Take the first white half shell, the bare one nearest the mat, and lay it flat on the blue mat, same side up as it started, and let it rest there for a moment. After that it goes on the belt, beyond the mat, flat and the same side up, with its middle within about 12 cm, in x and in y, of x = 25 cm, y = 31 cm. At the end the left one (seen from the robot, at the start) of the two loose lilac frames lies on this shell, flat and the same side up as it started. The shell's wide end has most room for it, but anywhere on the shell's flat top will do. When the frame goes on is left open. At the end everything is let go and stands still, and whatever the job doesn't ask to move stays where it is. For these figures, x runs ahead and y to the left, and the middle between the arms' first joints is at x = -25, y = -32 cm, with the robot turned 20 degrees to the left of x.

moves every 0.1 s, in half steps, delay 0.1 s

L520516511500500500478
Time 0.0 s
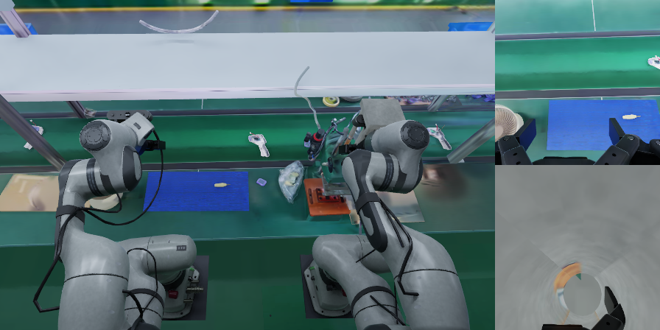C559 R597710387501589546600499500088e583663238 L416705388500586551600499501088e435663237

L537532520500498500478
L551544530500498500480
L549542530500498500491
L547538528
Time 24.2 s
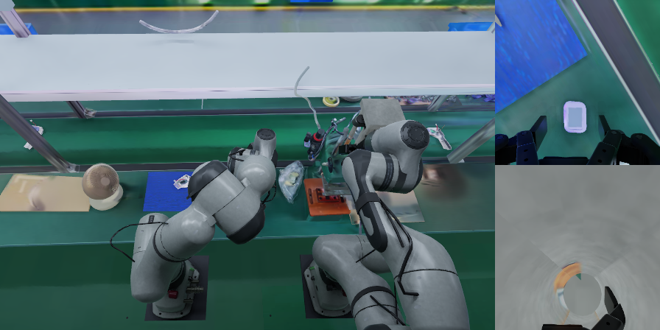C559 R597710387501589546600499500088e583663238 L520801404500600499551501586066e488662318

L502512502
L502512502
L502514502502498500500
L502508502
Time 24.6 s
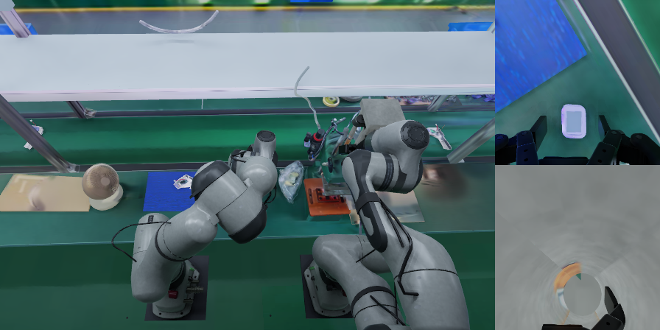C559 R597710387501589546600499500088e583663238 L520804404500600499551501586066e490664318

hold
hold
hold
L500498500500500500460
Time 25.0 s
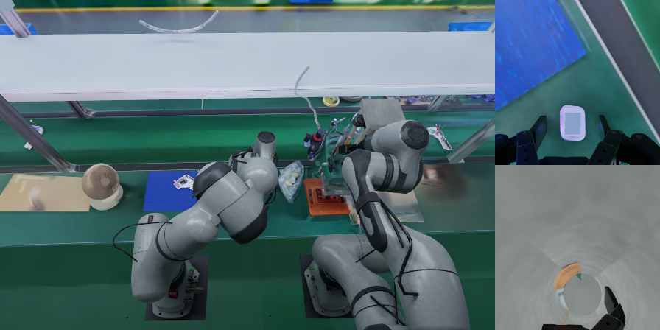C559 R597710387501589546600499500088e583663238 L520805405500600500550500587066e490664319

L500498500500500500460
L500498500500500500460
L500500500500500500460
L500500500500500500460
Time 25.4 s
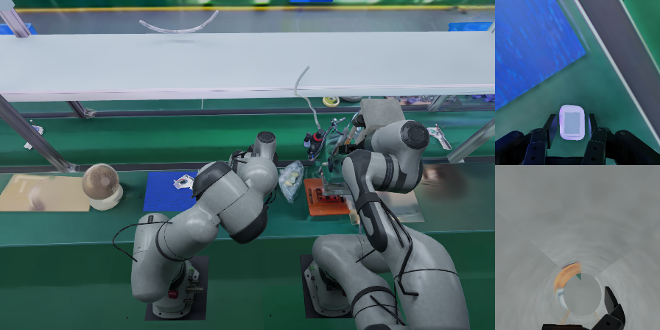C559 R597710387501589546600499500088e583663238 L520805405500600500550500587038e490664319

L500500500500500500468
L500500500500500500473
L500500500500500500473
L500500500500500500473
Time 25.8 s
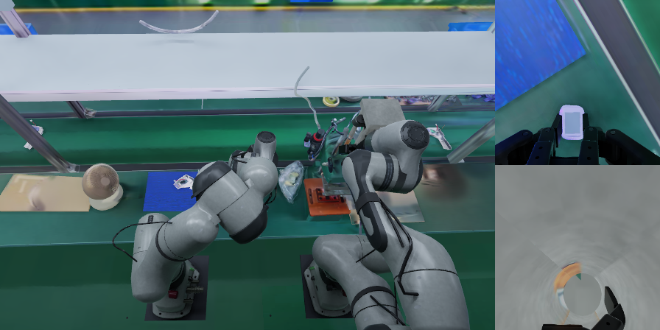C559 R597710387501589546600499500088e583663238 L520805405500600500550500587027e490664318

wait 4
L494474500
L490448500
L468440496
L450456496498502500490
L432482497
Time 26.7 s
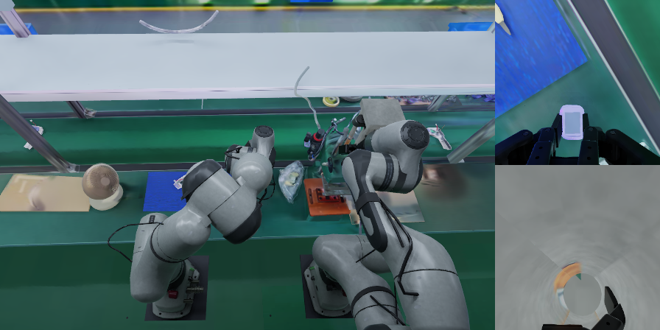C559 R597710387501589546600499500088e583663238 L518796405500600500550500587027e486659317

L434488499502504500490
L434494497e480482493
L434498497500504500490e484486493
L434498497500506500490
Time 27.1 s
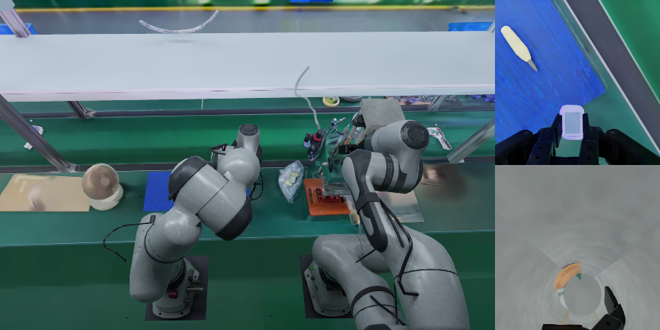C559 R597710387501589546600499500088e583663238 L503793405500600500551500586027e479654316

L434498499
L434498499500504498490
L432498499500506498490
L434498501
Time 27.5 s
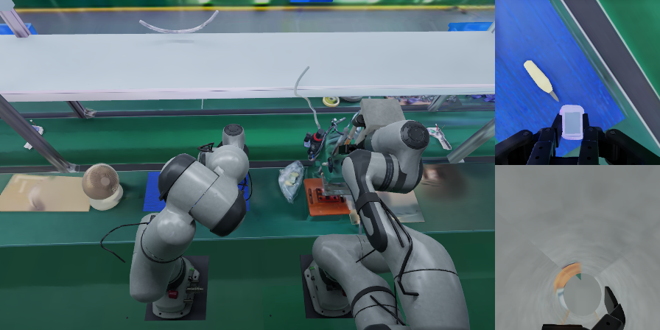C559 R597710387501589546600499500088e583663238 L487793404500600499555501584027e475650317

L434498499500504500490e482490501
L432500499500506500490e486492501
L434498501
L434498499502504500490
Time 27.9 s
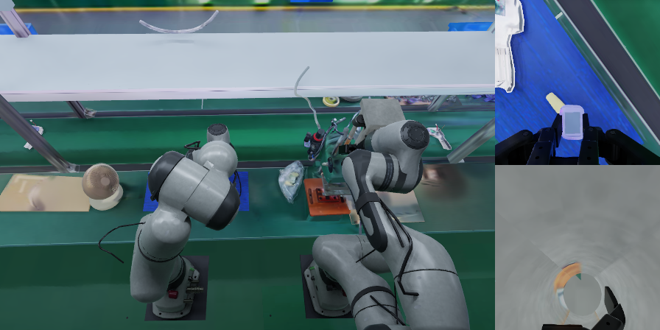C559 R597710387501589546600499500088e583663238 L473793404500600499557501582027e470648319

L434498499502506498490
L434498499
L432498501500504500490
L434498501
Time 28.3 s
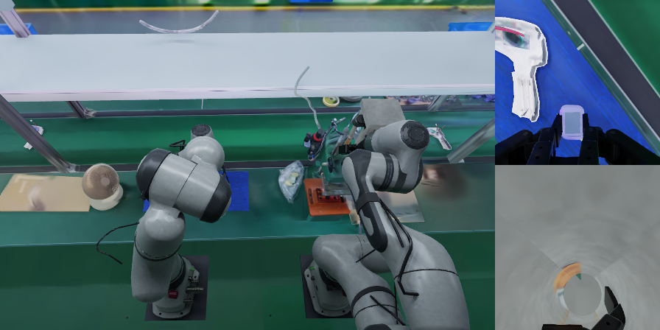C559 R597710387501589546600499500088e583663238 L461793404500600500559500581027e465646320

L434500499500504500490
L432500499
L436500501500504498490e489500512
L464500502e500502506
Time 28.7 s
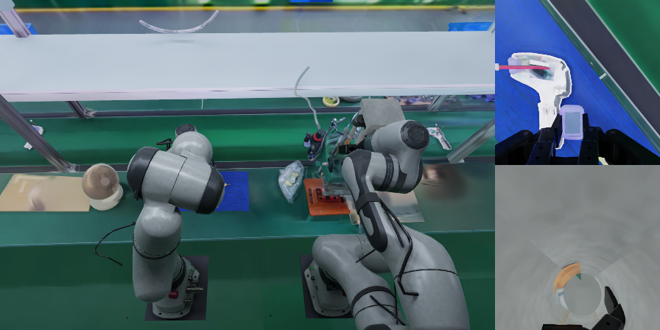C559 R597710387501589546600499500088e583663238 L446793404500600499561501579027e461645323

L472506501
L470510501
L462512502
L472510503502502500490
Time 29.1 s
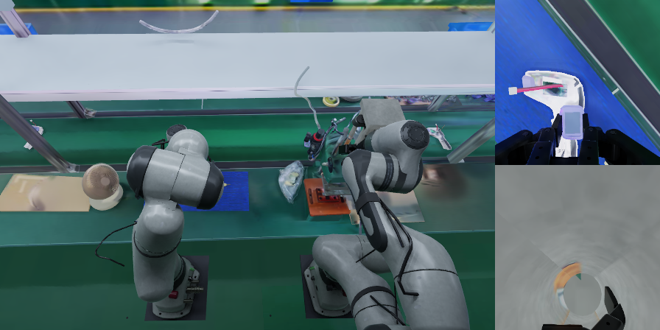C559 R597710387501589546600499500088e583663238 L437794403500600499562500578027e460645326

L486514503
L492516502
L494516502
L494514504
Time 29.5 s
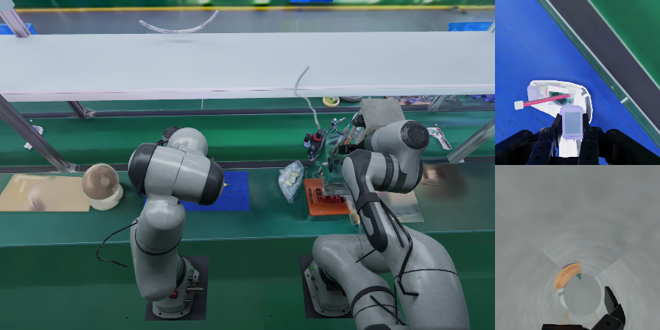C559 R597710387501589546600499500088e583663238 L434797403500600500563500578027e460647328

L496514504
L494514504
L496510504
L498504504
